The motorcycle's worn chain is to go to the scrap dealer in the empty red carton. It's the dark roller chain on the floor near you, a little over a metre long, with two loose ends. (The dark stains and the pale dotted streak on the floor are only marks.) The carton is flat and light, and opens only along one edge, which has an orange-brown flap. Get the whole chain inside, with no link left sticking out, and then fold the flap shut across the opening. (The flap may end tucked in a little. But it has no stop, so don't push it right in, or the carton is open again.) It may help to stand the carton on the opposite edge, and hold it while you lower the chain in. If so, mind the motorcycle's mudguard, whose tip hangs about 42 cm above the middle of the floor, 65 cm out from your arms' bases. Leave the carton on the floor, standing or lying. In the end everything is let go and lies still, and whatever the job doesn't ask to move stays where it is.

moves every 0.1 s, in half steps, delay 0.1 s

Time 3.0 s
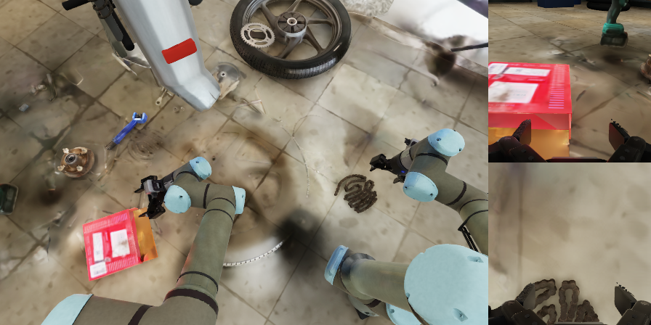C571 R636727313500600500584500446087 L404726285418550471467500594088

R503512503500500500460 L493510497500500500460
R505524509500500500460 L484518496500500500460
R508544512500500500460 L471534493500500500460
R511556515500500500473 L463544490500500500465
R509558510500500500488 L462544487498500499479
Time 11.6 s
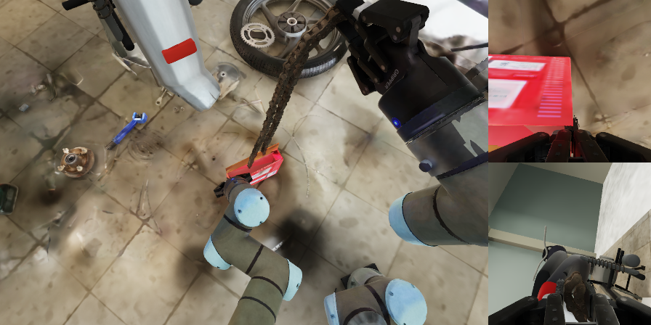C571 R533558319454501589518598509026 L490704303477587544411500454001

R458494486490500524490
R464494488492500520476
R467494487493500517476
R472494489496500511476
R476494490497500507490
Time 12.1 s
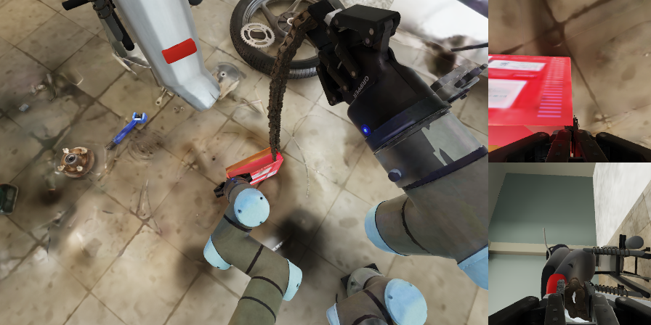C571 R524558317454501589503600501024 L490704303477587544411500454001

R481496493
R485494494
R491496496
R494494498
R497494497
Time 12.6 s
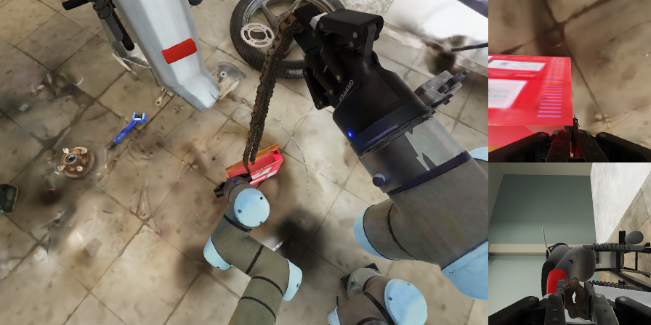C571 R520558315454501589501600499024 L490704303477587544411500454001

R499494497
R501492498
R501492498
R501494498
hold
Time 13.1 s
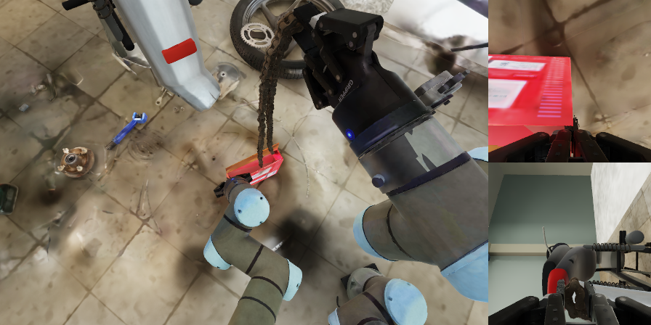C571 R520558315454501589500600500024 L490704303477587544411500454001

hold
hold
hold
hold
hold
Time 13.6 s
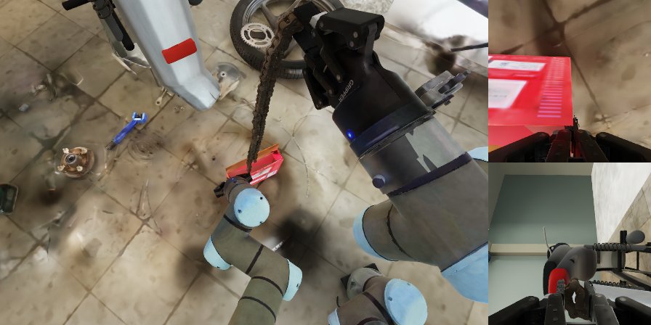C571 R520557315454500589500600500024 L490704303477587544411500454001

hold
hold
hold
hold
hold
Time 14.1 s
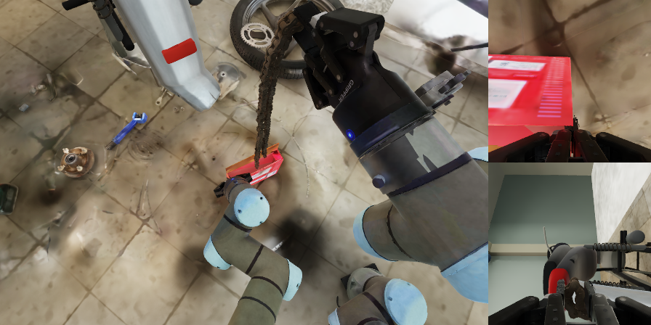C571 R520557315454500589500600500024 L490704303477587544411500454001

hold
hold
hold
hold
hold
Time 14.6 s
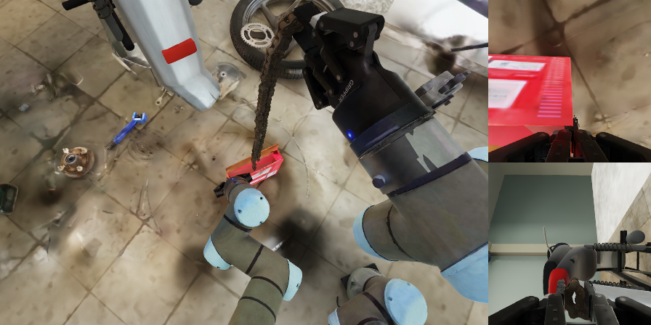C571 R520557315454500589500600500024 L490704303477587544411500454001

hold
hold
hold
hold
hold
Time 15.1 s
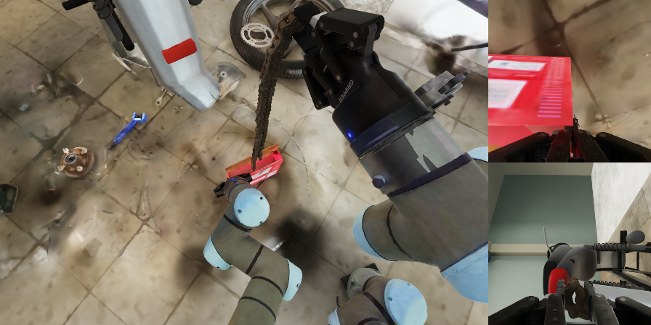C571 R520558315454500589500600500024 L490704303477587544411500454001

hold
hold
hold
hold
hold
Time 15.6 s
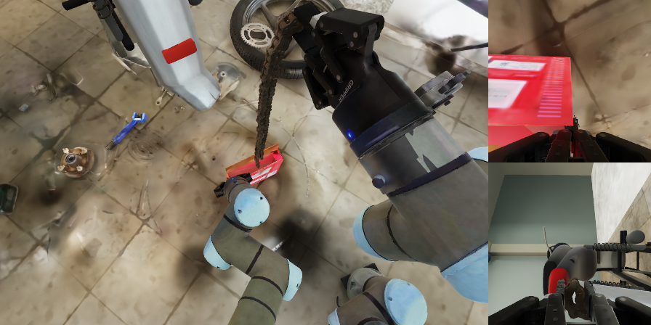C571 R520558315454500589500600500024 L490704303477587544411500454001

hold
hold
hold
hold
hold
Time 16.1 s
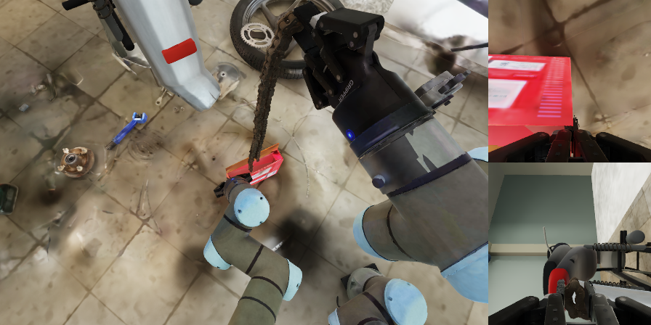C571 R520558315454500589500600500024 L490704303477587544411500454001

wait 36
R501502503
R500504506
R500512511
R498520516
R502538518
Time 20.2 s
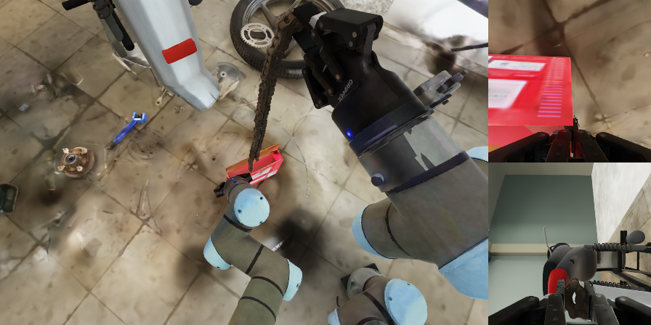C571 R520559316454500589500600500024 L490704303477587544411500454001

R503548519
R507566514
R508572507
R507588505
R506590502
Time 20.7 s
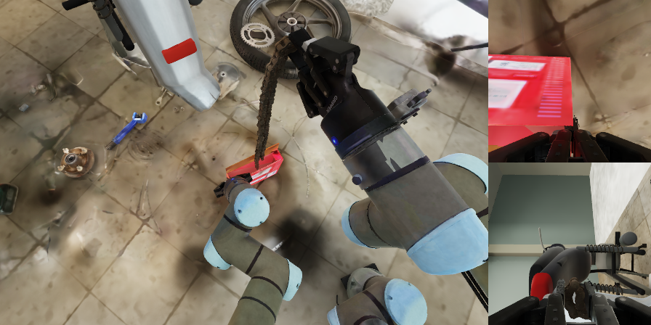C571 R521572319454500589500600500024 L490704303477587544411500454001

R506598502
R503600503
R501606503
R501608503
R501610503
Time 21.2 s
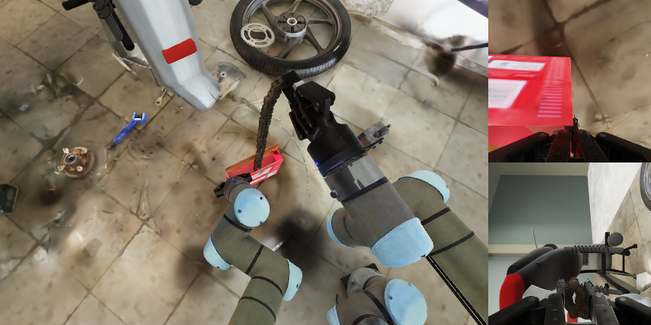C571 R522595319454500589500600500024 L490704303477587544411500454001

R501612503
R499612502
R499614502
R499616504
R499614502
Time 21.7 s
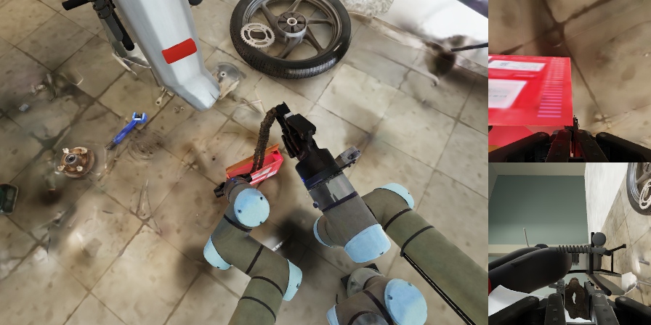C571 R522620319454500589500600500024 L490704303477587544411500454001

R500614500
R500616500
R499616502
R499614502
R499614502
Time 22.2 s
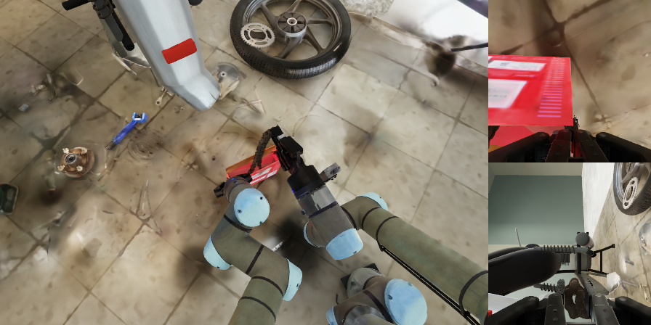C571 R522645319454500589500600500024 L490704303477587544411500454001

R500616500
R499614502
R500612500
R500602500
R502594501496500499490
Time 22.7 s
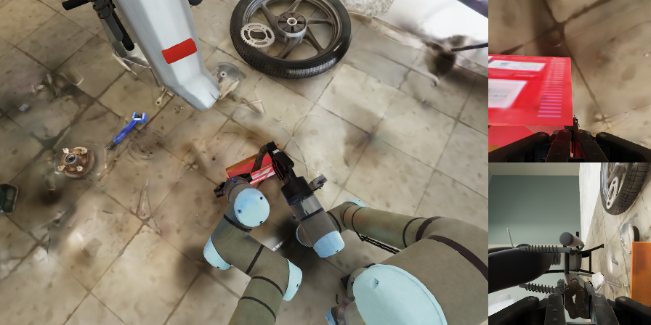C571 R522670320454500589500600500024 L490704303477587544411500454001

R502582501
R500576500494500498490
R501564498
R500554500496500499490
R500538500
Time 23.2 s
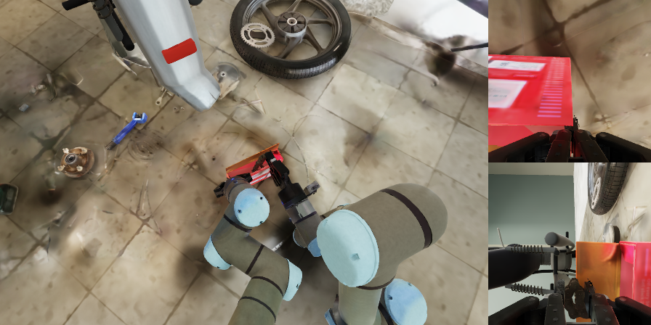C571 R522687319454502589501600498024 L490704303477587544411500454001

R499528502
R500514500
R500508500
hold
hold
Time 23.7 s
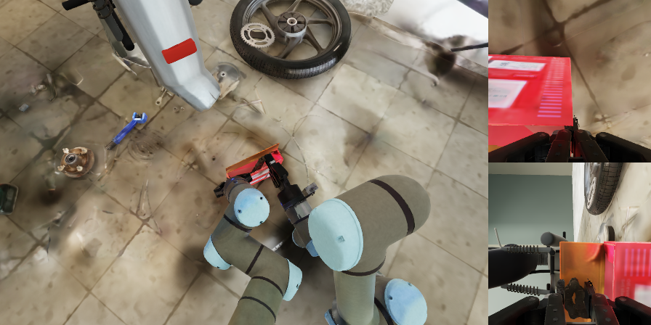C571 R522691319454503589501600498024 L490704303477587544411500454001

hold
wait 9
R503500497495498496514
R505500493490498494510
R513498484477498487510
R515498478470498484500
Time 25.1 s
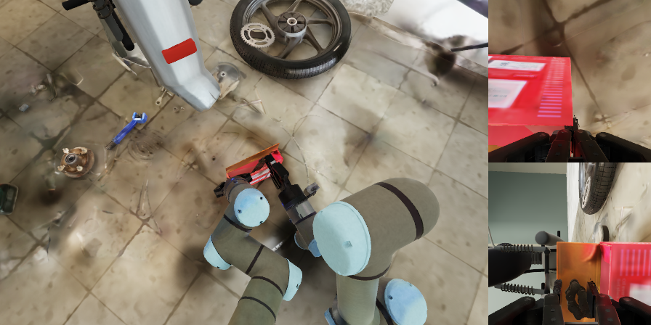C571 R523692319453509588504600492033 L490704303477587544411500454001

R518492477462498481500
R514488482462500481500
R504478491461500478500
R499474497461500478500
R492466503463500479500
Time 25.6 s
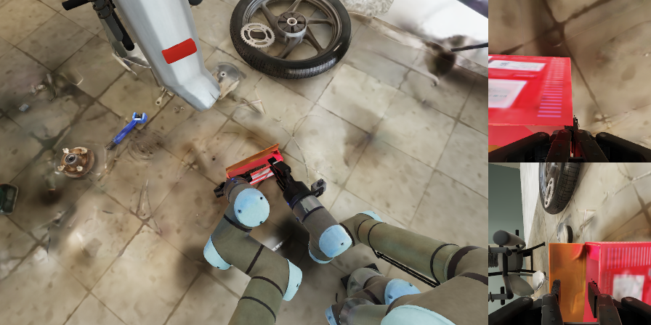C571 R525691315457542580520591463034 L490704303477587544411500454001

R494466504463502479500
R491466505463502479500
R491468505461502480500
R486472514461500480500
R483476521459500477500
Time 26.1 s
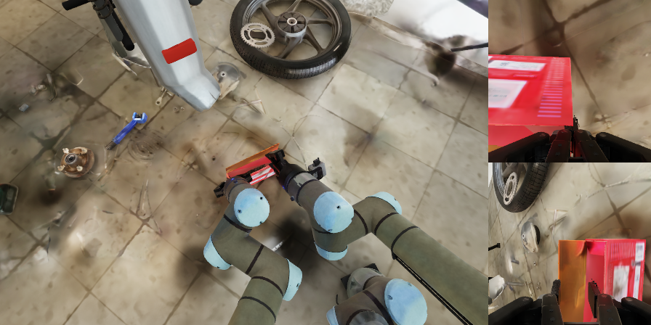C571 R524685316467571562533570437034 L490704303477587544411500454001

R476482533459500477500
R471490540458500477500
R469494546459500479500
R470494544461500480500
R478494532472500484500
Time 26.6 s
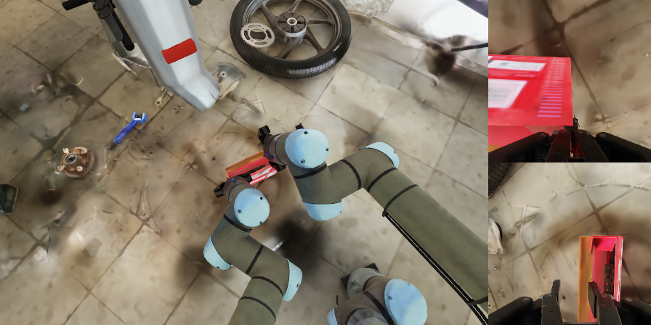C571 R518682324482592534543538418034 L490704303477587544411500454001

R485496522481500488500
R494498510491500494500
R496498505
hold
hold
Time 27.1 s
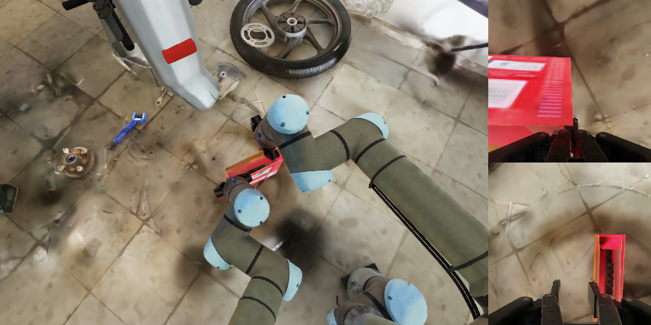C571 R515682327488597523545526414034 L490704303477587544411500454001

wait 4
R498502506500500500466 L500500500500500500535
R496508509500500500466 L500500500500500500535
R497528514500500500468 L501494496500500500534
R497542514500500500483 L504488495500500500522
R502548501 L508474486500500500510
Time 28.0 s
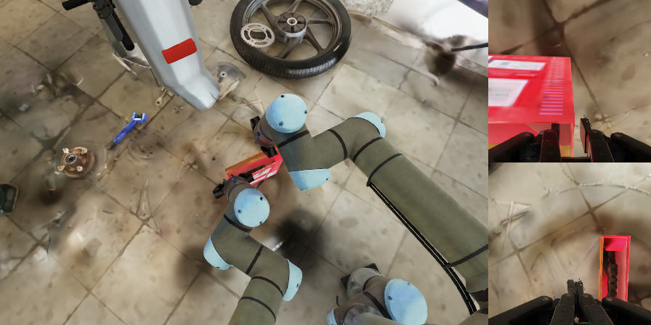C571 R515684329488597523545526414001 L490704303477587544411500454031

R505542487 L510462480
R513528468 L504448469
R514516458 L498442462
R516512455 L481438451
R515516457 L469440442
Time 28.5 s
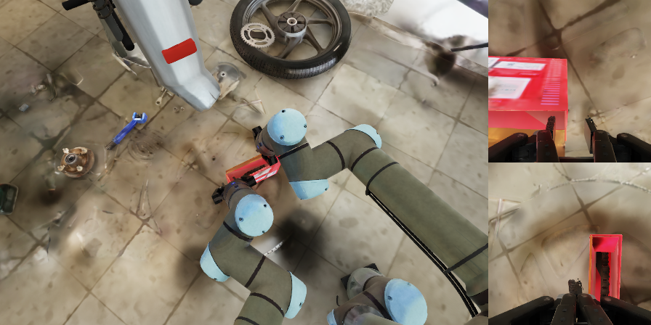C571 R516691324488597523545526414000 L490694297477587545411500454036

R513522462 L460448443
R510526465 L462454448
R508528475 L471470465
R508526480 L480480475
R507524488 L491494490
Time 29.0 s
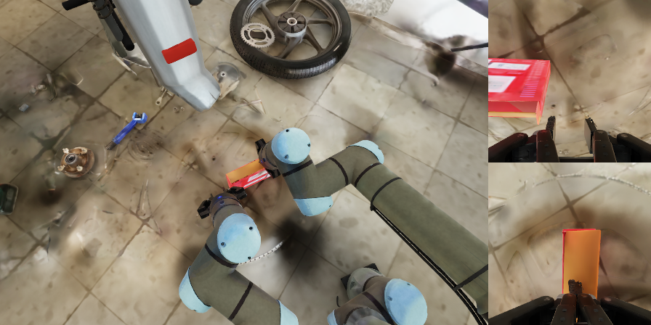C571 R519696316488597523545526414000 L483683286477586545411500454036

R504524489 L496498494
R502518494
R502516494
R503508499
R503506499
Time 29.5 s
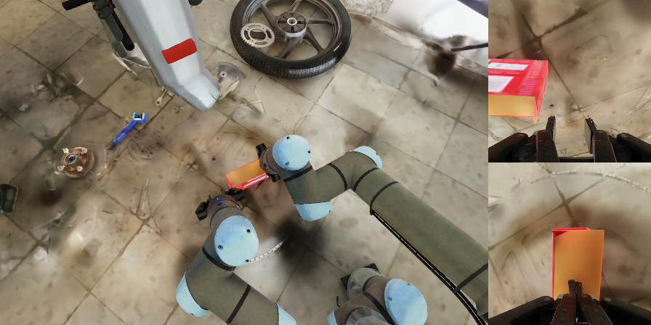C571 R519700315488597523545526414000 L482682285477587545411500454036

hold
hold
hold
hold
hold
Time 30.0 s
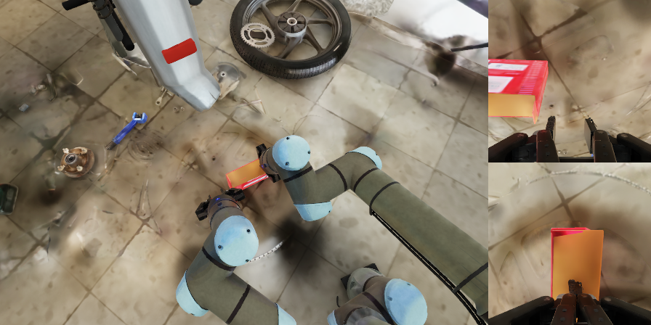C571 R519700315488597523545526414000 L482682285477587544411500454036

hold
hold
hold
R500494500500500500540 L500500500500500500540
R501486498500500500540 L500500500500500500540
R507466499500500500540 L500500500500500500540
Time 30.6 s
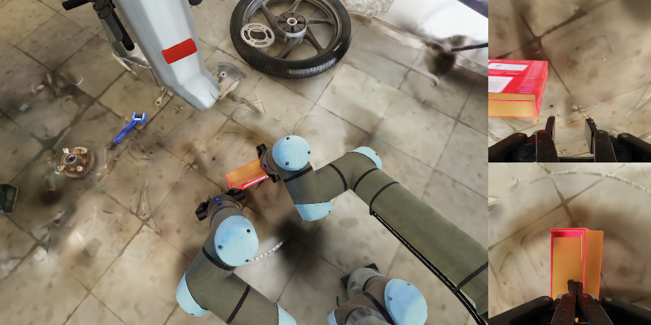C571 R520700315488597523545526414007 L482682285477587544411500454043

R511448500502500501540 L500500500500500500538
R527428502502500501540 L500500500500500500527
R539420500500500500540 L500500500500500500515
R561416505500500500538
R571418507500500500527
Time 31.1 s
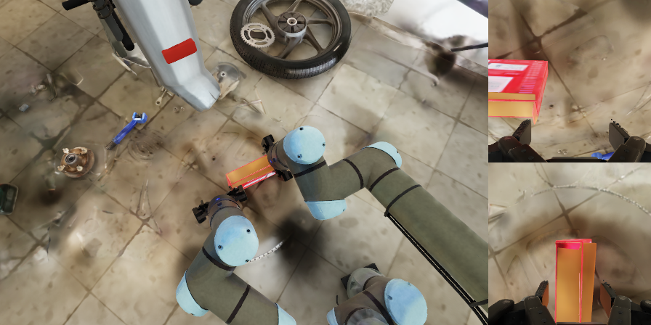C571 R526688314489597523545525414066 L482682285477587544411500454088

R571430507501500503515
R561440505
R542460504
R527470502
R510484502
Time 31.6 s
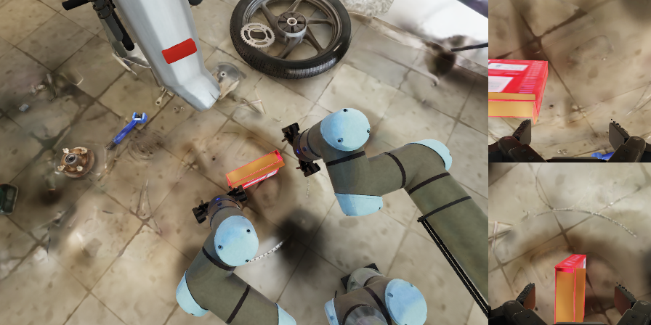C571 R539675316488597523545526414087 L482682285477587544411500454088

R504490501
R500496500
hold
hold
hold
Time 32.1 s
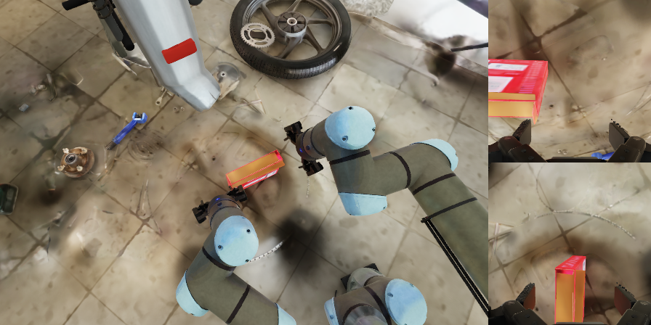C571 R540674316488597523545526414087 L482682285477587544411500454088

hold
hold
hold
hold
hold
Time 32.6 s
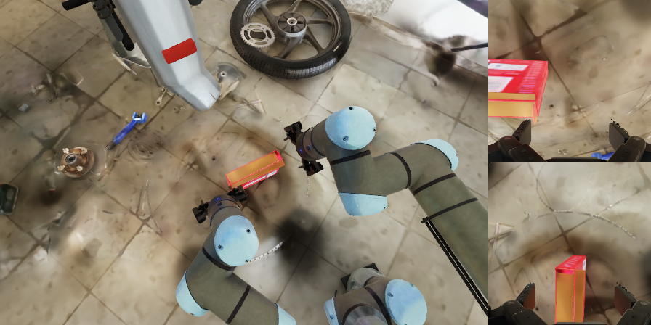C571 R540673316488597523545526414087 L482682285477587544411500454088

hold
hold
hold
hold
hold
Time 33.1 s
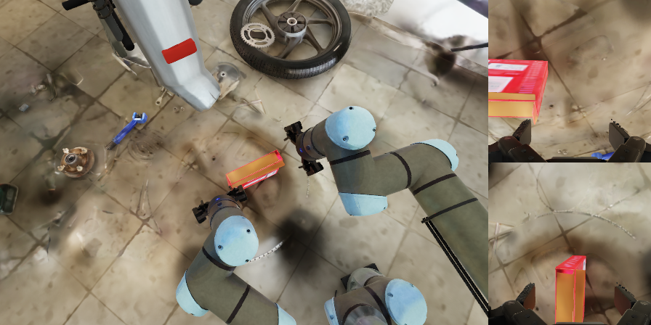C571 R540673316488597523545526414087 L482682285477587544411500454088

done
